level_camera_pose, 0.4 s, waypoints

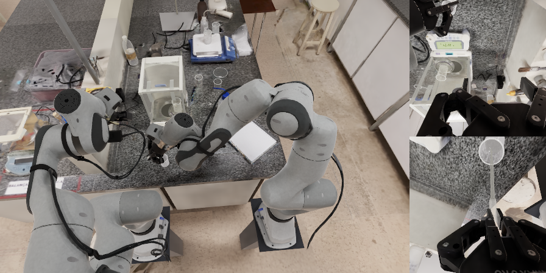R -278 934 444, -56 83 -4, 41 23 -88, 11. L -371 726 512, -5 89 45, -100 -2 -8, 87. Camera 1119, -2 86 51, 100 2 0
R430734361444583496541523412011 L407681378495589545400498492087

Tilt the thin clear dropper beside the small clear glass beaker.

R437721365437578496535523409000
